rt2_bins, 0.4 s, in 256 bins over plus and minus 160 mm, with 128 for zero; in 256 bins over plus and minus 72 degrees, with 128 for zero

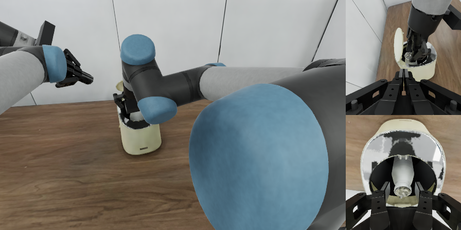R 525 48 149, 40 8 -91, -20 98 0, 44. L 526 181 265, 15 -73 -67, -97 1 -23, 1. Camera -116 11 707, 72 -9 -69, -12 -99 1

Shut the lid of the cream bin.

0 117 97 164 126 129 129 167 132 117 130 128 128 128 254
